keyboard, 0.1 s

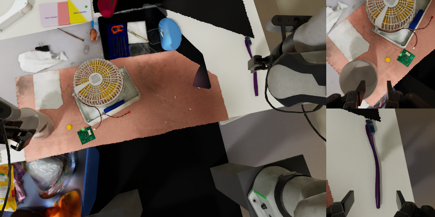R 320 673 249, 0 100 8, 100 0 -1, 74. L -363 586 55, 9 98 15, 87 -1 -50, 40. Camera 756, 0 98 18, 100 0 0

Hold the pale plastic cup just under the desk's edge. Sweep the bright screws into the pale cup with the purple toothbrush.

R> f3 L> f3 x1
